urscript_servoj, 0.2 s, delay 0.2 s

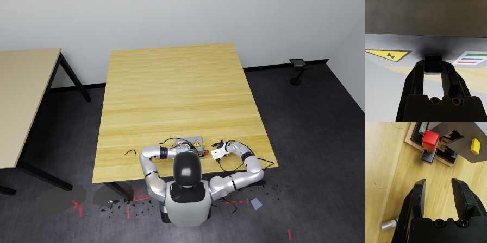R joints -87 -93 97 -2 18 -29 32, 281 -171 92, 34 54 -78, 76 34 56, 31. L joints -96 40 -85 -21 43 14 -70, 315 -16 103, 64 -19 -74, 2 97 -23, 20. Camera -199 20 1181, 53 -1 -85, -3 -100 -1
servoj([-1.5223, -1.6228, 1.6844, -0.0370, 0.3158, -0.5064, 0.5548]) # right
rq_move(157) # right
servoj([-1.6832, 0.6964, -1.4804, -0.3579, 0.7563, 0.2494, -1.2270]) # left
rq_move(193) # left

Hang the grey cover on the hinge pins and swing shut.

servoj([-1.7348, 0.5465, -1.5423, -0.2356, 0.7595, 0.2266, -1.3229]) # left
rq_move(236) # left
